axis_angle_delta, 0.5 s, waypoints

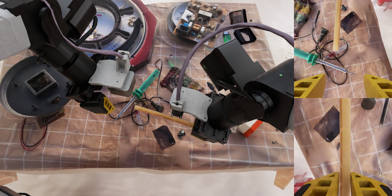R 210 -100 88, 6 29 -95, 95 -30 -3, 11. L 251 94 143, -13 -49 -86, -97 22 2, 44. Camera 54 3 556, 43 4 -90, 5 -100 -2

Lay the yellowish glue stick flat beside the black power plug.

right position: 0.6 2.3 2.0; rotation: 0.53 -0.43 0.73 6.3; gripper: 0.6
left position: 0.4 -0.9 -0.2; rotation: 0.29 -0.89 0.36 0.7; gripper: 4.3
